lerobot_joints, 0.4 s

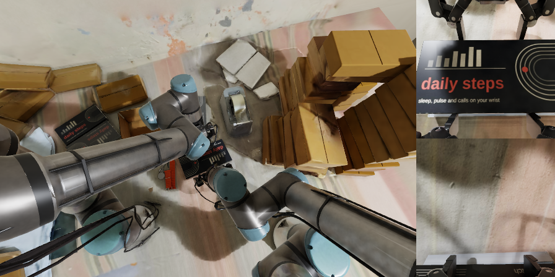R joints 126 -94 150 -165 -90 10, 221 23 37, 27 19 -94, -46 89 5, 87. L joints 48 -81 126 -125 -108 -68, 330 77 41, -32 -12 -94, -46 89 5, 87. Camera 81 2 761, 37 5 -93, 7 -100 -3
{"right_j1.pos": 126.5, "right_j2.pos": -93.9, "right_j3.pos": 149.9, "right_j4.pos": -165.2, "right_j5.pos": -90.4, "right_j6.pos": 9.7, "right_grip.pos": 100, "left_j1.pos": 48.0, "left_j2.pos": -81.5, "left_j3.pos": 126.1, "left_j4.pos": -124.7, "left_j5.pos": -107.8, "left_j6.pos": -68.0, "left_grip.pos": 100}

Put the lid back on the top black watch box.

{"right_j1.pos": 125.9, "right_j2.pos": -93.0, "right_j3.pos": 149.3, "right_j4.pos": -166.2, "right_j5.pos": -90.2, "right_j6.pos": 9.2, "right_grip.pos": 99, "left_j1.pos": 48.6, "left_j2.pos": -80.7, "left_j3.pos": 125.3, "left_j4.pos": -124.2, "left_j5.pos": -107.9, "left_j6.pos": -67.3, "left_grip.pos": 100}
